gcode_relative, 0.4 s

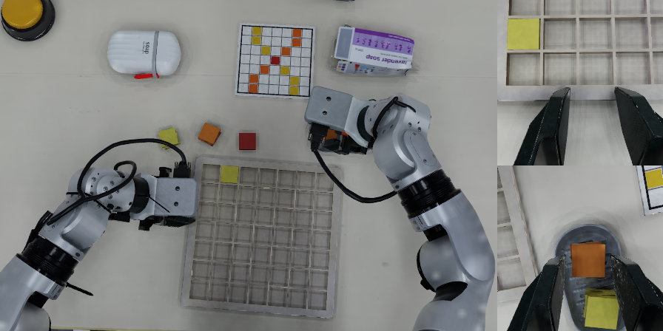R 344 -104 30, 11 42 -90, 96 -28 -1, 34. L 236 106 18, -6 -60 -80, -100 10 0, 34. Camera 141 3 864, 18 2 -98, -1 -100 -2

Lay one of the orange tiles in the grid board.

T1 G91 G1 X0.0 Y0.9 Z-0.2 A0.1 B0.1 C0.3 S17.1
T2 G91 G1 X0.0 Y0.0 Z0.0 A0.0 B0.0 C0.0 S33.8
